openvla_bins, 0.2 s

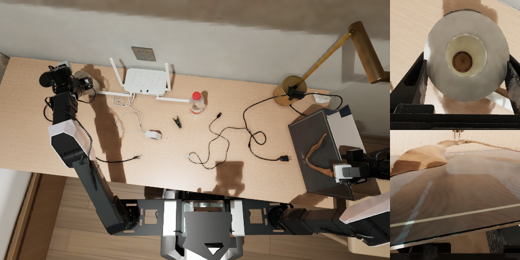R 497 119 673, -28 4 96, -12 -99 1, 41. L -506 -220 847, -25 -50 83, 94 -33 8, 69. Camera 865, 0 -22 -98

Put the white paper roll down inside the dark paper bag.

128 133 139 112 131 123 0 127 128 127 129 127 128 76
